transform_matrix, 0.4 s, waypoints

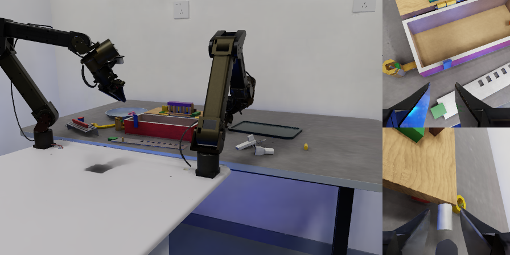R 496 -162 55, 50 71 -49, 70 0 71, 34. L 199 118 153, 53 -21 -82, -35 -93 0, 28. Camera -817 -631 371, 88 40 -26, 41 -91 -1
right matrix: -0.505 0.703 0.500 0.496 0.703 -0.001 0.711 -0.162 0.501 0.711 -0.494 0.055; gripper: 0.034
left matrix: 0.768 -0.355 0.533 0.199 -0.289 -0.935 -0.206 0.118 0.572 0.004 -0.821 0.153; gripper: 0.028

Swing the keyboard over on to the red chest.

right matrix: -0.491 0.710 0.505 0.498 0.712 -0.009 0.703 -0.162 0.503 0.704 -0.501 0.052
left matrix: 0.768 -0.355 0.533 0.199 -0.289 -0.935 -0.206 0.118 0.572 0.004 -0.820 0.152
